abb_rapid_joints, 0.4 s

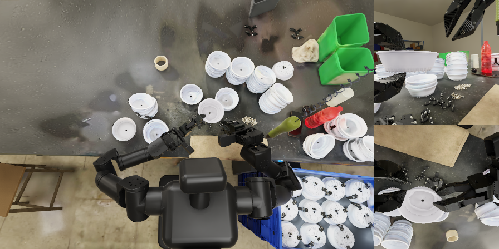R joints -7 -44 15 -157 54 41 97, 364 -165 224, 49 30 -82, 81 18 56, 15. L joints -34 50 -73 -123 -51 17 0, 432 -66 169, 60 -80 -10, 0 12 -99, 45. Camera 58 48 1215, 30 -1 -95, -2 -100 1
T_ROB_R: MoveAbsJ [-6.7,-43.6,14.5,-157.0,53.8,40.5,97.2], vmax, fine, tool0;
T_ROB_R: g_MoveTo 14.9;
T_ROB_L: MoveAbsJ [-33.9,50.0,-73.1,-122.9,-51.1,17.2,-0.1], vmax, fine, tool0;
T_ROB_L: g_MoveTo 44.5;

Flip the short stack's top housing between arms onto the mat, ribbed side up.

T_ROB_R: MoveAbsJ [-6.6,-43.6,14.4,-157.0,53.7,40.5,97.1], vmax, fine, tool0;
T_ROB_R: g_MoveTo 15.6;
T_ROB_L: MoveAbsJ [-24.6,47.7,-60.0,-123.2,-3.1,10.5,4.9], vmax, fine, tool0;
T_ROB_L: g_MoveTo 0.0;
